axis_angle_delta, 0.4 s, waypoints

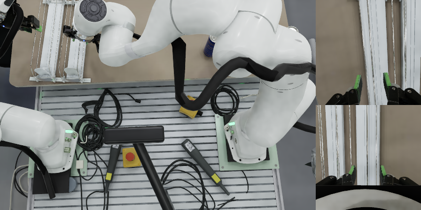R 350 251 82, 24 38 -89, -7 -91 -40, 44. L 401 434 84, 15 -27 -95, -7 -96 26, 43. Camera -142 -24 992, 23 -2 -97, -5 -100 1

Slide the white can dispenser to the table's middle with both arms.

right position: 0.4 0.5 -1.1; rotation: 0.74 -0.58 -0.33 0.1; gripper: 4.4
left position: 0.2 -0.3 -1.1; rotation: -0.70 -0.69 0.19 0.3; gripper: 4.4
